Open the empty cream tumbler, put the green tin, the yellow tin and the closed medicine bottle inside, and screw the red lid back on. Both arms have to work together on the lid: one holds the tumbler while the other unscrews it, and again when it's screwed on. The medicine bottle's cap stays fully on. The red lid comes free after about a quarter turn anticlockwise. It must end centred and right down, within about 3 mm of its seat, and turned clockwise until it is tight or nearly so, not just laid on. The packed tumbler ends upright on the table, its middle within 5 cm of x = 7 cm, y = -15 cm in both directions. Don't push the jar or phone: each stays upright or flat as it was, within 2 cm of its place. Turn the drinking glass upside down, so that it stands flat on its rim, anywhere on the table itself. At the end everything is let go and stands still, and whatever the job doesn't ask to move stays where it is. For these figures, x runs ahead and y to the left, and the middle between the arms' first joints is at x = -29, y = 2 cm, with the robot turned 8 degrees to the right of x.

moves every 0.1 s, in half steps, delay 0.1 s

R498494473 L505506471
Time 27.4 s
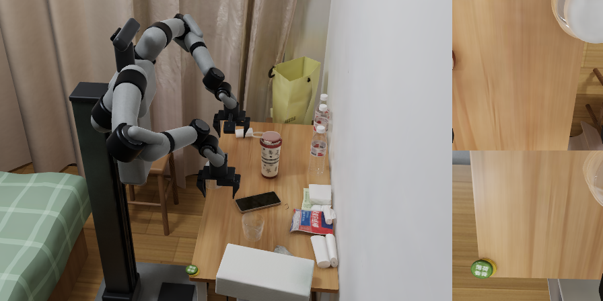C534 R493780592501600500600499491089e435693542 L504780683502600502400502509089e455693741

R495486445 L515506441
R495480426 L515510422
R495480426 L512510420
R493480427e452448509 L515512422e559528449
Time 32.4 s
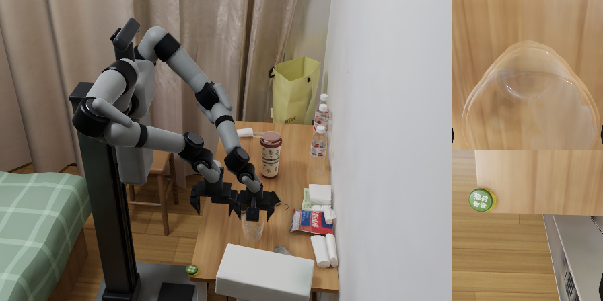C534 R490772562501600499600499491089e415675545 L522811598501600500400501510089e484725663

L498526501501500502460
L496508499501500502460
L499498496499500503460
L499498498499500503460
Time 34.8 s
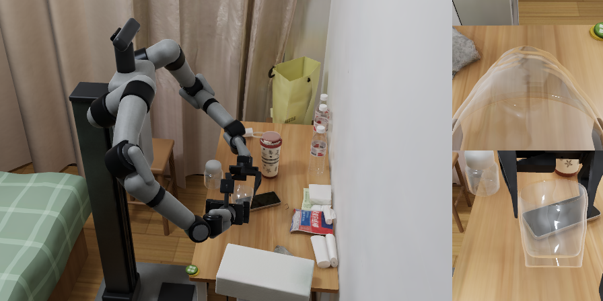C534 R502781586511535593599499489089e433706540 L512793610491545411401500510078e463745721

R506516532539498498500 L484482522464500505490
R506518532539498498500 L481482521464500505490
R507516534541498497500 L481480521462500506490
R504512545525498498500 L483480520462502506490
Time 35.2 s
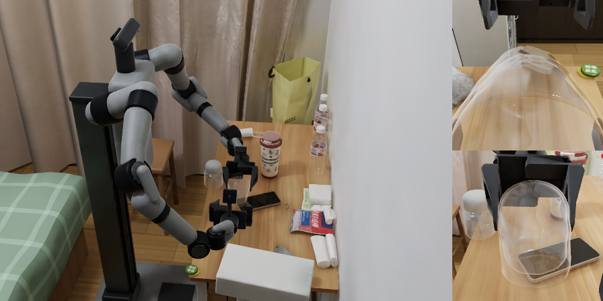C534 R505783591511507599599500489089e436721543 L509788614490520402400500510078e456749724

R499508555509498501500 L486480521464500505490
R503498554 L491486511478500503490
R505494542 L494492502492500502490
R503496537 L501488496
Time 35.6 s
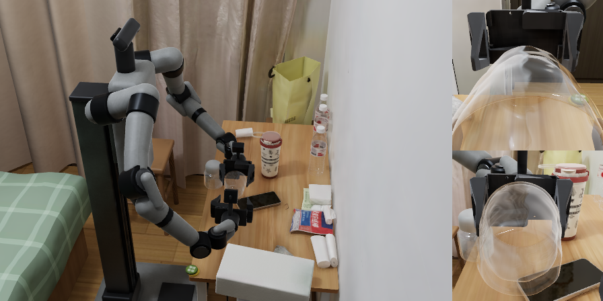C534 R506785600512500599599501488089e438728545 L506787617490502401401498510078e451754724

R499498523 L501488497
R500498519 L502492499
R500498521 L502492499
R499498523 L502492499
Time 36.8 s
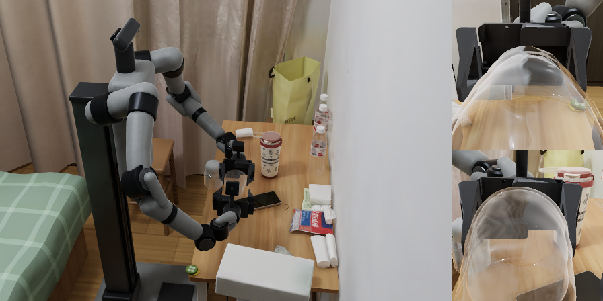C534 R507785609512500599599501488089e439728547 L506785617490501401401499510078e451754724

R497498505500498500460
R501498502500498500460 L496500499
R501498502500498500460 L496500499
R499498503500498500460
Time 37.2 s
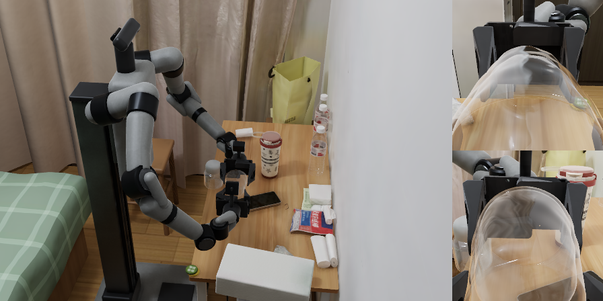C534 R506785609511500599599501489065e439728547 L507785617491501400400498509078e451753724

hold
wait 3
L497498499499502498514
L497498499499502498512
L497500499500502500512
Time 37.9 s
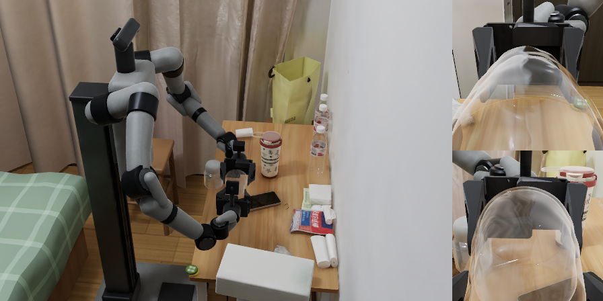C534 R506785610510500599599501490065e440728547 L506785617490500401401499510082e451753724

L506506500
L506506500
L504504501
L504502501
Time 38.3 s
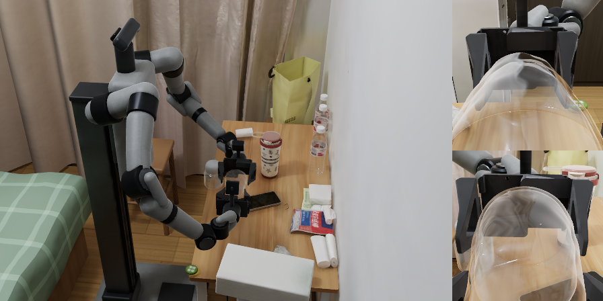C534 R506785610510500600599501490065e439728546 L506784617488500401401499512088e451754724

R500502468492502501490
R497502440484502501490
R498502448485500500490
R512506471482502504490 L499500530500494500500
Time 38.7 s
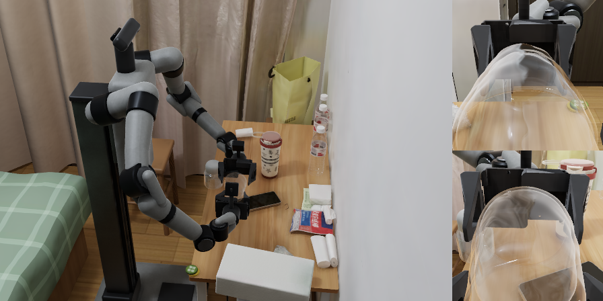C534 R506785606510504599599500490065e439726545 L506785617489500401401499511088e451754724

R517514488475504508490 L498498559500490500500
R518508490477504505490 L494504565500492500500
R522506489476504504490 L492508566502490499500
R525512492472506505490 L484502568500488500500
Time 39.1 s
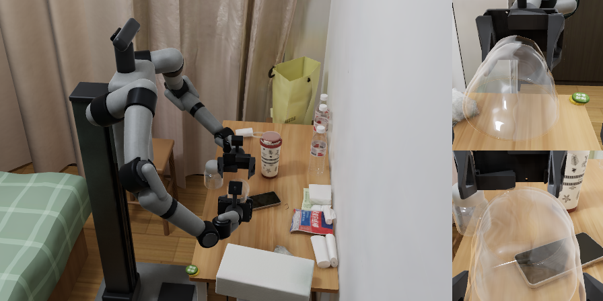C534 R508787601511521597599502488065e439719544 L506784626494500400400499506088e448749730

R520508498477504505490 L484502562501488502500
R523506495477504505490 L485508566503488501500
R525512492473506507490 L482504569500488500500
R522510495476504504490 L486506561502490499500
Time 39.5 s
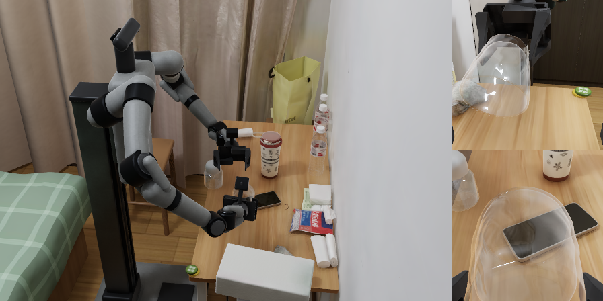C534 R513790601512539591599505485065e441714544 L504784638503500400400499497088e444743738

R522506497476504504490 L487508563503488501500
R523510495473504507490 L487502569501486502500
R522508497476504504490 L487506563501490502500
R525506498476504504490 L489512562503490501500
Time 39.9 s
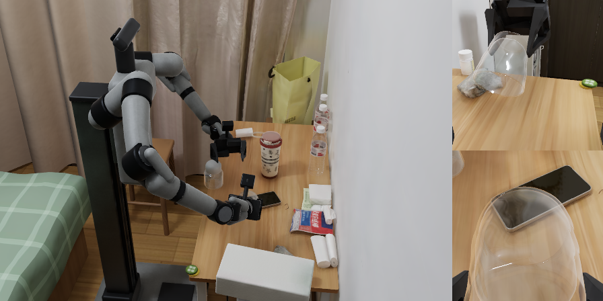C534 R516793599513555582598506481065e443709544 L502785651512501401401499488088e441736743

R523510499473504507490 L490510568500488500500
R521508500476504504490 L493512563502488499500
R525506500478504503490 L496518564503488501500
R525512498475504506490 L499514570501486502500
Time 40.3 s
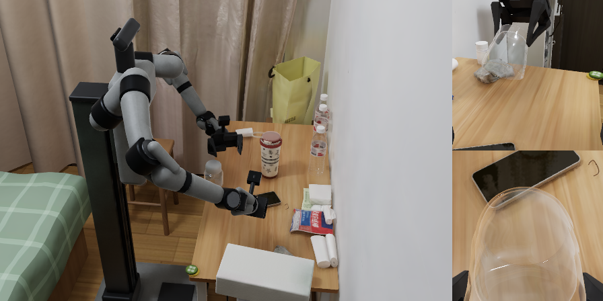C534 R521795598512569571597506477065e446705546 L501786663520500402402499480088e439730746

R521508500476502504490 L499516563503490501500
R523506499476502504490 L503520560502490499500
R526510496472504505490 L509520562500488500500
R525508498476504504490 L508522556503490501500
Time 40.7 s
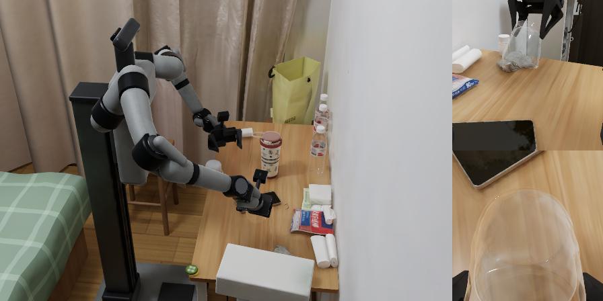C534 R524797598510581558596506474065e450704548 L503789675529500404404499471088e438728747

R525508498476504504490 L510522551502492499500
R525514492472504505490 L523524558499490498500
R523512493476504504490 L520526550500488500500
R526508496476504504490 L522526537500490500500
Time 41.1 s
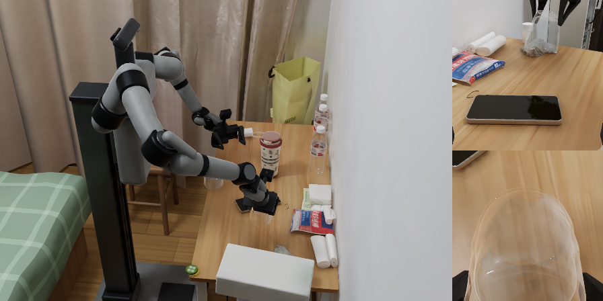C534 R528799598508590543596505471065e456703552 L507794688537502407407499463089e437730747

R526512490470506505490 L534530540498488501500
R523510493474504504490 L535528537500490500500
R523508499476502504490 L536532526500490500500
R525512492472504505490 L546534525499488498500
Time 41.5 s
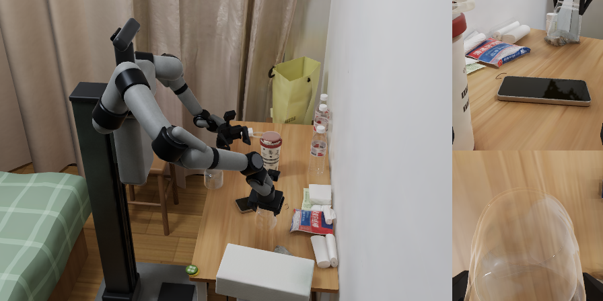C534 R533801597505596526595504468065e462704558 L513800695544503410410499456089e437737744

R523510493475504506490 L545528521497490499500
R518512498477502505490 L546528513498492501500
R517516494475504506490 L551528507499492498500
R515518493475504506490 L548526506499492498500
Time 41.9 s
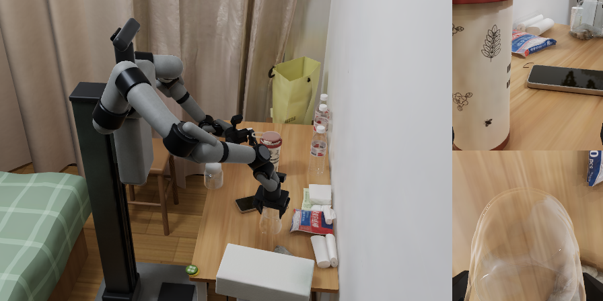C534 R537804596502600509594501465065e468705566 L522807700551502414414498449089e438745739

R510508499487502504490 L527514498
R506516500 L519512494
R504526492 L522514497
R500532487 L525512498
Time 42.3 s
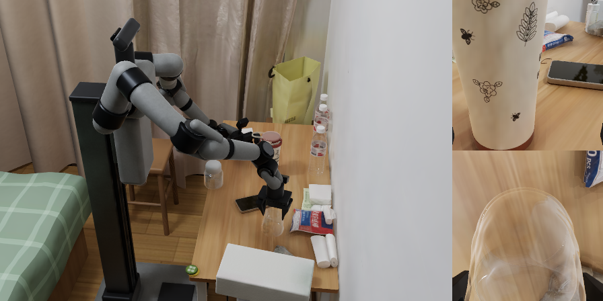C534 R539806597500600501594500465065e472707572 L528811700554502416416498446089e441751733

R498528492 L519508494
R502522499 L515508495
R508514498 L511506496
R506512494 L510504497
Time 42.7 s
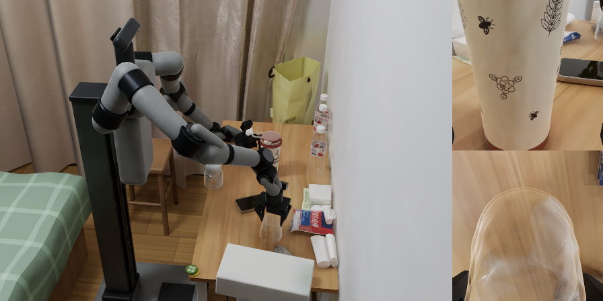C534 R538812596498600501593502464065e473710573 L532813700554502416416498446089e445754729

R504512492 L508504498
R504510494 L508504499
R504510494 L508504498
R506510492 L508504498
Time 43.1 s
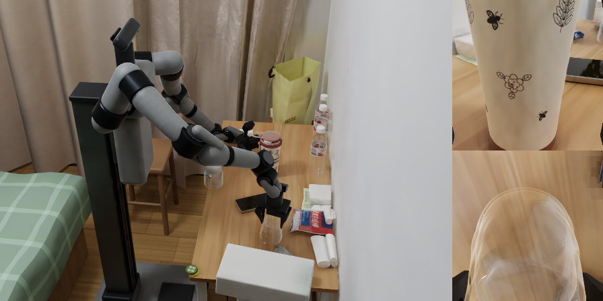C534 R538814596499600501593502464065e473712573 L534814700554502416416498446089e447755726

R504508492 L504502499
R499508492
R498508492
R498508494
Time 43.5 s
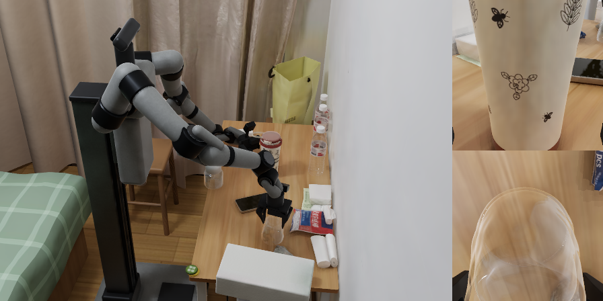C534 R539814596499600501593501465065e473712574 L535814699554501416416498446089e448756725

R498508492
R498508492
R496506493
R496506495
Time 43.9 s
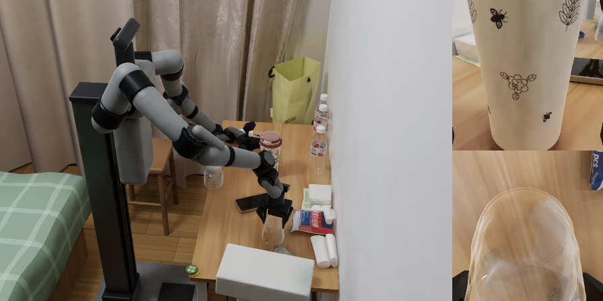C534 R539814596500600501593500464065e473713574 L535814699553502415415499447089e448756725

R495506497
R494506496
R494506496498500501526 L517504476
R495506497498500501526 L533506452497500497500
R495504497498500501524 L541498438494500496500
R501498497500500500506 L539494437
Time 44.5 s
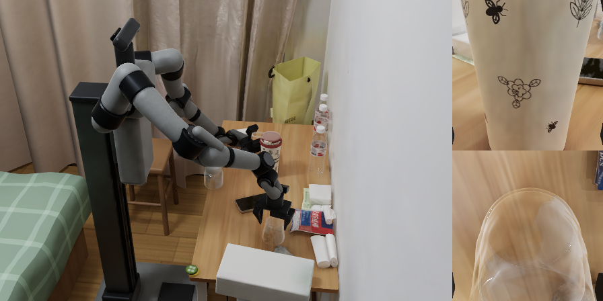C534 R539815596499600501593501464084e473713574 L538816696553502415415499447089e451757722

R503494497 L533496447
R504496499 L533498452
R504496501 L519500469500498500460
L508500487498498501460
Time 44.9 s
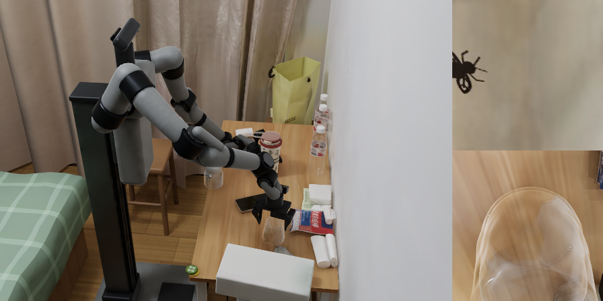C534 R538815596499600500593501464089e473713574 L545814684552500415415500448082e456758715

L499502498500500500460
L498502501501500502460
L499504503501498502460
L497506503501498502460
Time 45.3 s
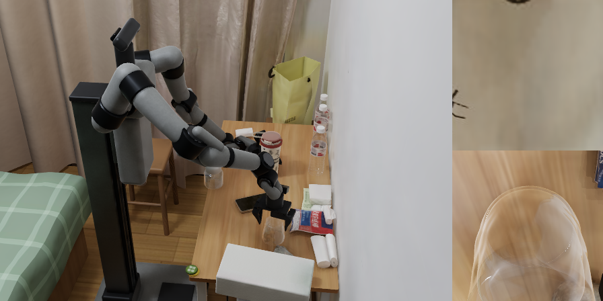C534 R539815595500600500593501464089e473712574 L546814683552500415415499448070e456758716

R500454500 L498460486
R500408500 L496416468
R499390496499508498500 L490394455501498496490
R494402489497514497500 L499396456503490495490
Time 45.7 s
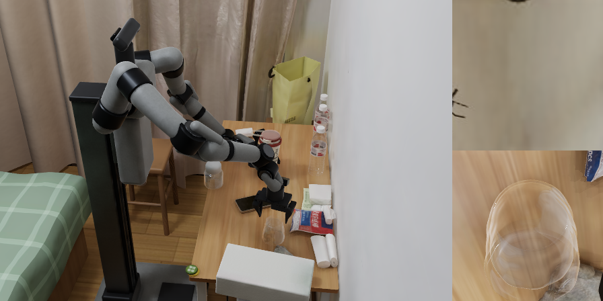C534 R539804596500600500593500464089e472706571 L544806676553501415415497447070e452752725

R479420486500516500500 L489416434501492497490
R476420485499516498500 L481426414501494496490
R479428481499516496500 L480442418499494496460
R482438485499514498500 L484454430499494496460
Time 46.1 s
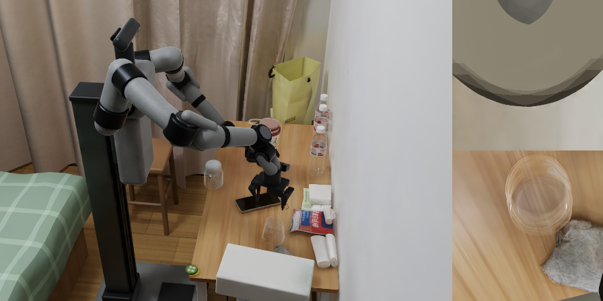C534 R535787593500600500589500454089e468696566 L541792663559502419419498441068e451743734

R479448488500512500500 L487462439499494498460
R487468494500506500500 L493468460
R487466494499506498500 L490468455497498497490
R479458492499510498500 L486476444499494496490
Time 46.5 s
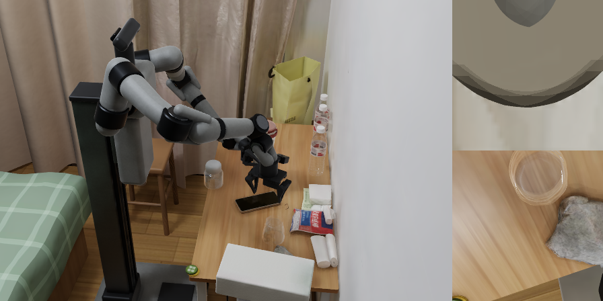C534 R532779591501600499586499448089e465691563 L538788653561502421421498439068e451742734

R475448489499512498500 L477468421497496497490
R489464491499506498500 L486470444495500497490
R484468495500506500500 L488474449496498495490e495522485
R473462496500510500500 L485480442498494494490e493532477
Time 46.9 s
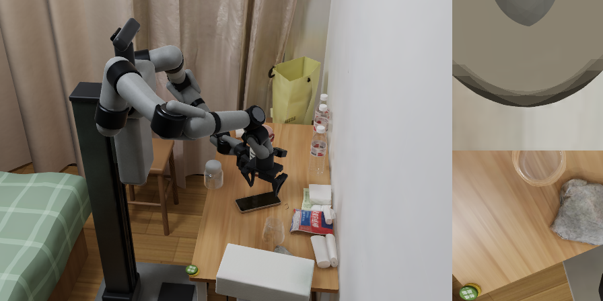C534 R529771589502600499582498443089e461686560 L534786642563503423423498437068e451744732

R473450494499512498500 L475478422493494498490
R487466494499506498500 L480482445494498500490
R482470497500506500500 L482488449
R471462501500510500500 L482494443497494497490e480546464
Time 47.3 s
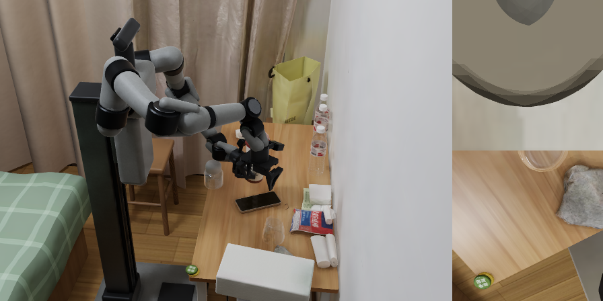C534 R524763588501600499578498438089e457682558 L531786632566503425425500434068e450750727

R468450500499510498500 L471496423495494497490e469562449
R482468497499506498500e480466502 L475492447492496501490
R477476507500508500500e485468507 L482498457494496500490
R472470517499510498500 L482506449497494497490
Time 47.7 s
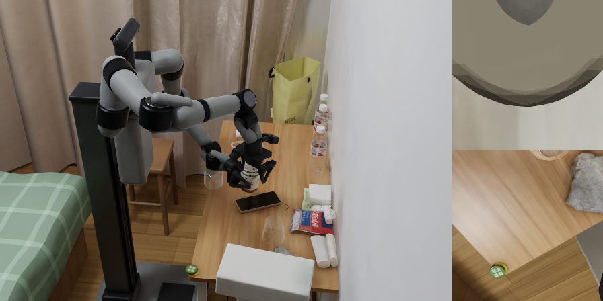C534 R519756589502600499574498433089e453679556 L526788621569503427427500431068e445759720

R469462527499510498500 L472518431495494497490e453560433
R480478515 L474508452494498500490e446552448
R485506519498506501500e503484516 L481518466492496502490
R484520537500508500500e513480527 L485526467495494497490
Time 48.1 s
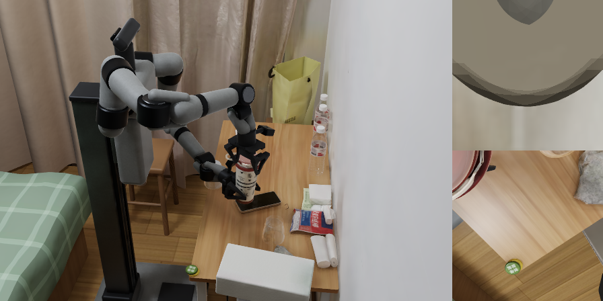C534 R515751593503600499571498429089e452677556 L522793612571503429429500429068e440766711

R489522552500508500500 L480538456495494497490e455538431
R498508534 L484520471496496499490e449532447
R498520526497506499500 L488522481494496500490
R497536528500510500500e517480539 L493534485494496496490
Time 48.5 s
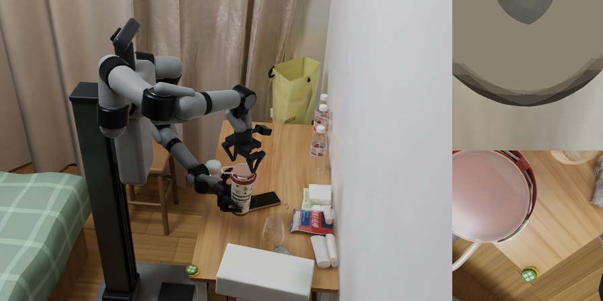C534 R513755600502600499567498426089e455674561 L518802607573504431431500427068e432772702

R496544539500510500500e524480547 L491552486495496497490
R502518531 L490530489e469514455
R505520528 L497510490e469512462
R499538523e521498531 L506498492492498496490
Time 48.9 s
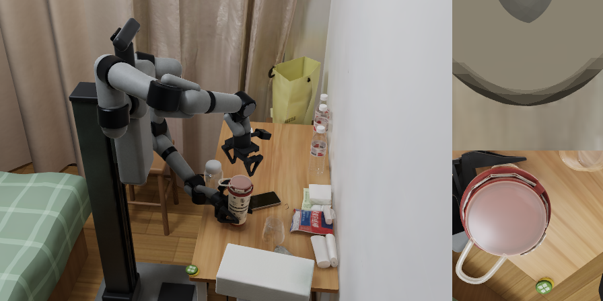C534 R512762606503600499562497421089e458672568 L516814606574504433433500426068e429775693

R493548525e522496537 L504506492494500496490
R493528525 L503504495
R504516518 L504490494
R499522504e507492523 L506478494496500495490e484504484
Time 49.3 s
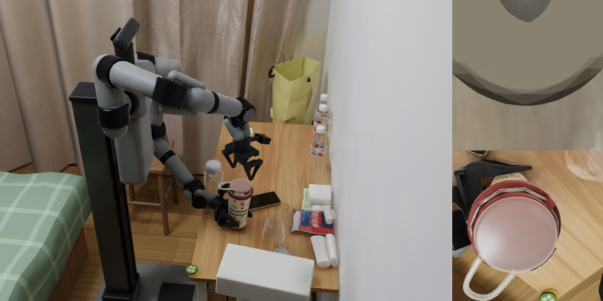C534 R512769609504600498562497421089e461672572 L516818605574504433433499426068e427775690

R497526499e507488529 L507478496496500495490e482504485
R495518504 L504482494
R503508510 L499486492
R497512503 L502484493
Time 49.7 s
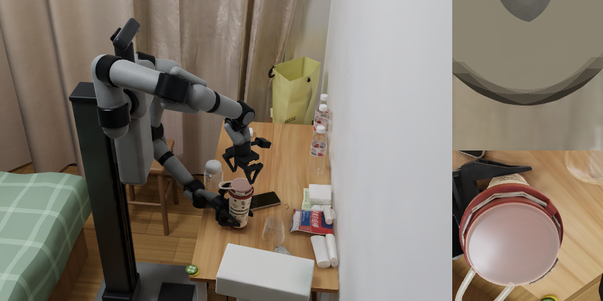C534 R513772609504600498562496421089e462671576 L516817606575503433433500425068e426776688

R496516501e504488526 L503486495
R494518502e503486530 L503486495
R497508505 L501492497
R501502510 L499496498e488502489
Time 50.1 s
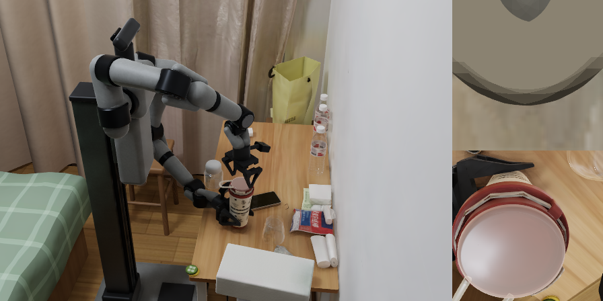C534 R512776608503600497561496421089e463669579 L517816605575502433433500425068e426776688

R497504503 Le487502492
R497504503e502494512
R497504503e502494512 L502504506
R497500503 L501504504
